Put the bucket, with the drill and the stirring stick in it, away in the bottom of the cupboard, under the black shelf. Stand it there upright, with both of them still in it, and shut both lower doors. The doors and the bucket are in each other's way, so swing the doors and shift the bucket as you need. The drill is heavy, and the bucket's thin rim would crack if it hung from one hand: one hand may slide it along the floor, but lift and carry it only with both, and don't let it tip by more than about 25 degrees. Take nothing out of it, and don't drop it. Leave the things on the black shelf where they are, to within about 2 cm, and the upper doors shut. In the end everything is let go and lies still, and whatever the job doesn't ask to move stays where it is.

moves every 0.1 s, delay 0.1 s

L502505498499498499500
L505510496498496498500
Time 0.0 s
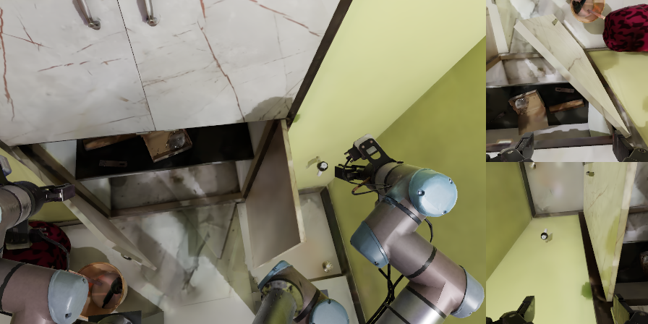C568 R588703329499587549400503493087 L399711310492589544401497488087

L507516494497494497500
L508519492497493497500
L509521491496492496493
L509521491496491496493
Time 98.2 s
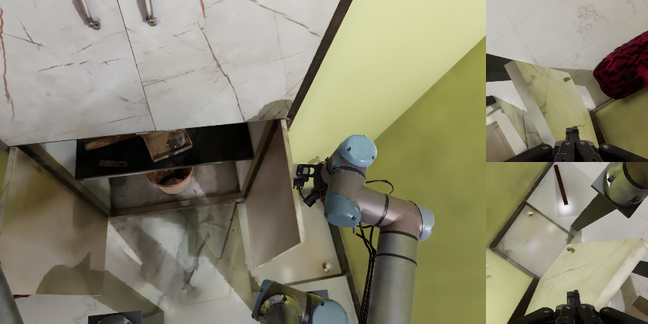C568 R570746317494600493429490430000 L347745281509600499408509539000

R499524500 L501525500500500499500
R499524500 L501526500
R499524500 L501525500
R497519500 L503520500
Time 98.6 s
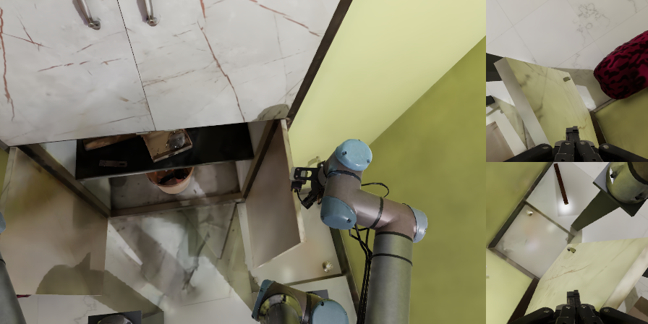C568 R570752317494600493429491430000 L347751281509600499408509539000

R495514499501499501500 L506515499501499499500
R493508499 L508510499
R492504499 L510506499
R491502498502500501500 L510503499
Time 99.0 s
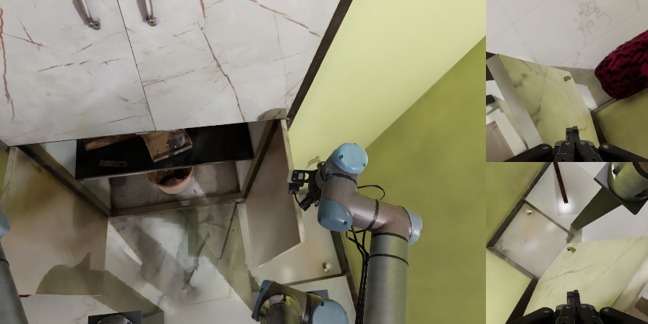C568 R569756317493600493430490430000 L347755281510599500408509539000

R491500498 L511502499
R491500498 L511501499501500499500
R490499498502501501500 L512501499
R487499498502501502500 L516501499502500499500
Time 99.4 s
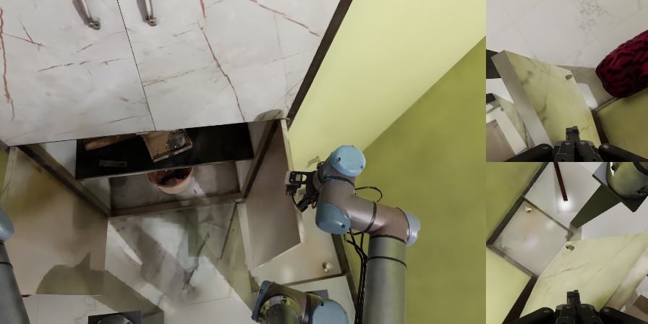C568 R567756317493600494430490430000 L350755281510599501408509539000

R483499497503501502500 L520501499503500499500
R482499497503501503500 L521501499
R480499497503501503500 L523501500503500499500
R479500497503501503500 L524501501503500499500
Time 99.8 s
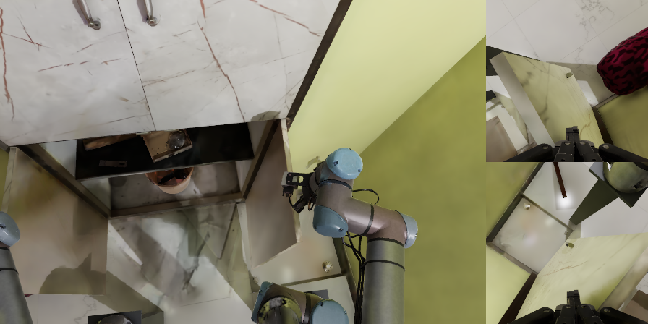C568 R564756316491600496429491430000 L353755281511599503408509539000

R478500497503502503500 L525502501503499498500
R477500497503502503500 L526502502503499498500
R476500497503502503500 L527502501503499498500
R476499497504502503500 L527501501503499498500
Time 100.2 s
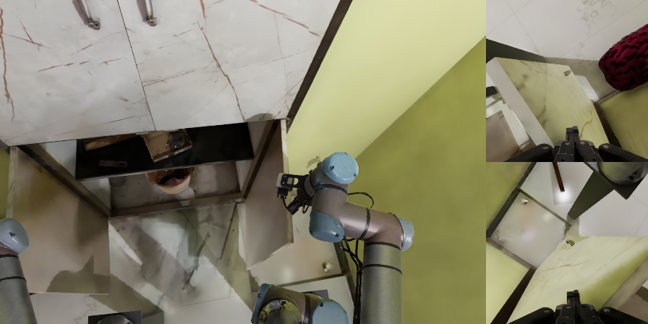C568 R560756315489599498429491431000 L358755281511599505408508539000

R480499498503501502500 L522501501
R480499498503501503500 L522501502503500498500
R480499499503501503500 L522501503503500498500
R479499499504501503500 L524501504503500498500
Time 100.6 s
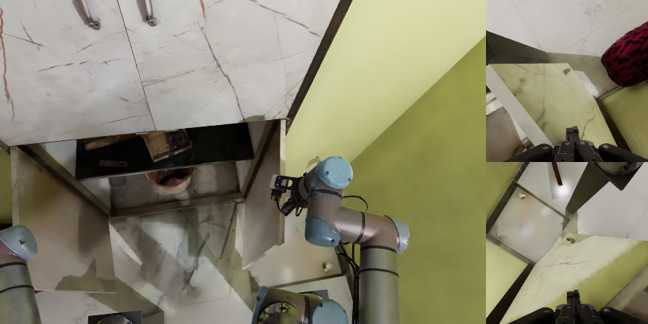C568 R554756315487599501428491432000 L364755282513599508408509538000

R477499500504502503500 L525501504503499498500
R477499500504502503500 L526501504504499498500
R476500500504502503500 L527501504504499498500
R481500500503501503500 L522501503503499499500
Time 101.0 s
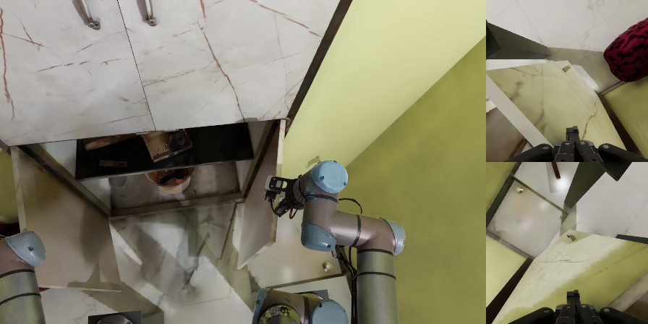C568 R549756315484599504427491432000 L369755283514598511408509538000

R481500500503501503500 L522502504503499499500
R480499501503501503500 L522502505503499499500
R479499501504502503500 L523502506503499498500
R477499502504502503500 L524501507504499498500
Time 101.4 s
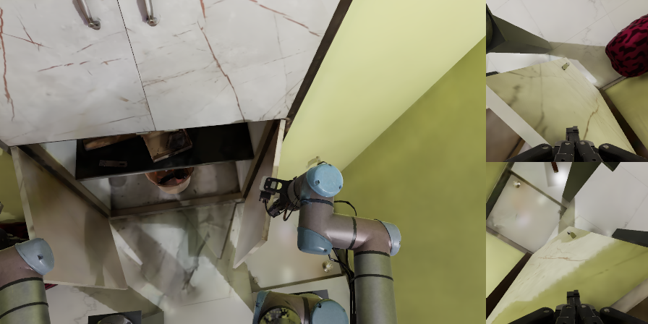C568 R545756315482598506426491433000 L374755284514598514408508537000

R476499502504502503500 L525501508504499498500
R476499502504502503500 L525501508504499498500
R480499502503501503500 L521501506503499498500
R481499502504502503500 L521501507503499498500
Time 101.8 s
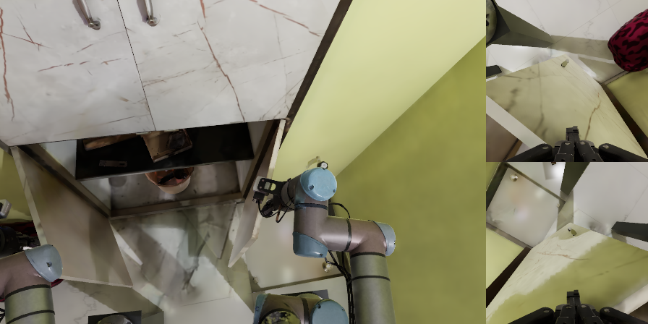C568 R540756315480598510425491434000 L379755286515597518407508537000

R480499503504502503500 L521501507504499498500
R479499504504502503500 L522501509504499498500
R477499504504502503500 L523501510504499498500
R477499505504502503500 L524501510504499498500
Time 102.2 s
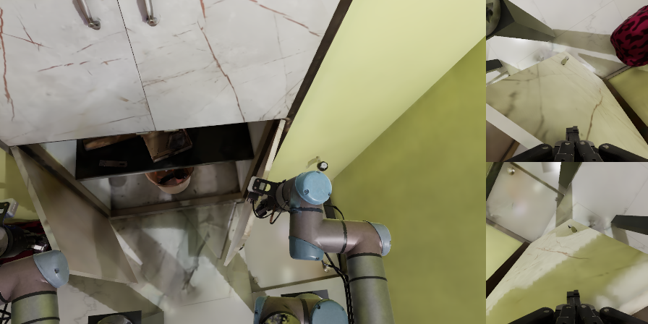C568 R535756316478597513424492435000 L384755288516596521407508536000

R476499505504502503500 L524501510504499498500
R480499504504501503500 L520501508504499499500
R480499504504501503500 L520501509504499499500
R480499505504501503500 L520501510504499499500
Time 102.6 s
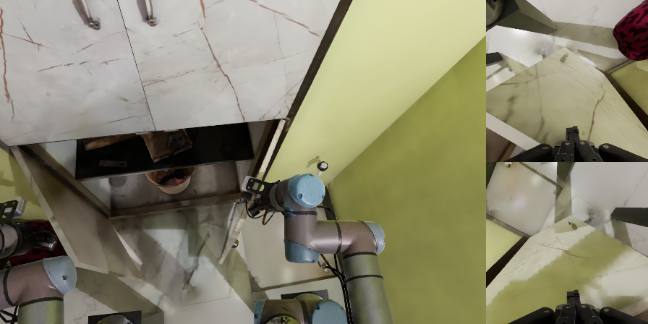C568 R530756317477596516423492436000 L389755290517596524407508535000

R479499506504502503500 L521501511504498499500
R478499507504502503500 L522501512505498498500
R478499507505502503500 L522501513505498498500
R477499507505502504500 L523501513505498498500
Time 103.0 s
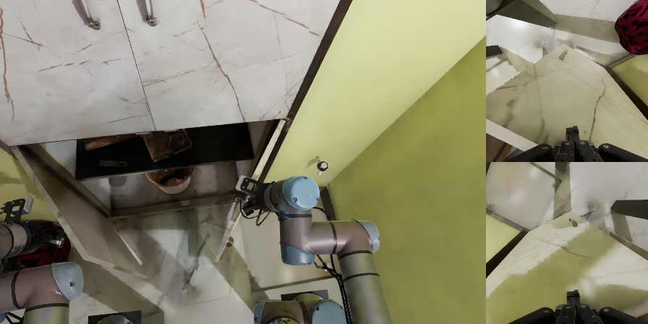C568 R526756318475595520423492437000 L394755293517594528406507534000

R481499506504502503500 L519501511504499498500
R480499506504502503500 L519501512504499498500
R480499507504502503500 L518501512504499498500
R479499508504502503500 L519501514505498499500
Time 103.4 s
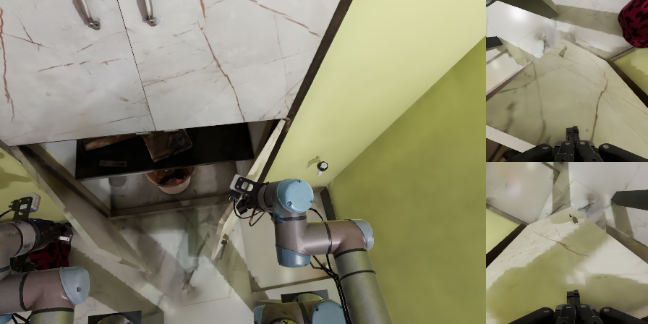C568 R521756320473593524422493438000 L398755296518593532406507533000

R479499509505502503500 L520501515505498499500
R479499509505502503500 L520501515505498499500
R478499509505502503500 L521501515505498498500
R481499508504502503500 L518501513504498498500
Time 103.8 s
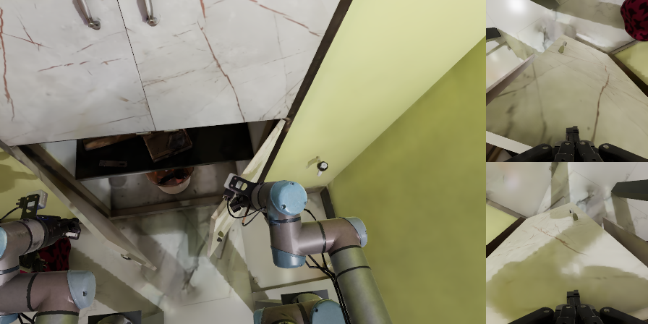C568 R517756322471592527421493440000 L402755300518591536405507532000

R481499509504502503500 L517501514504498498500
R481499509505502503500 L517501515505498499500
R481499510505502503500 L517501516505498499500
R480499511505502503500 L518501517506498499500
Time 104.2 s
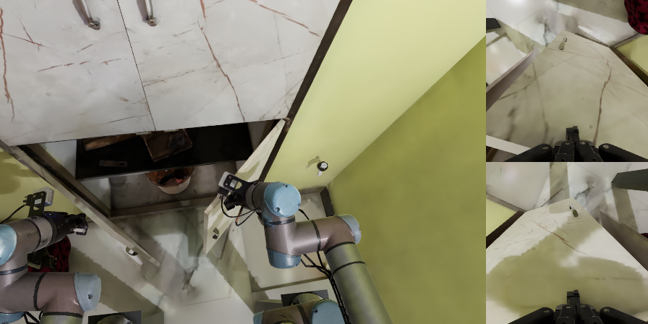C568 R512756324470590531420493441000 L406755303519590540405507530000

R480499511505502503500 L518501517506498498500
R479499512505502503500 L518501518506498498500
R482499510505502503500 L516501516505498498500
R482499511505502503500 L516501516505498499500
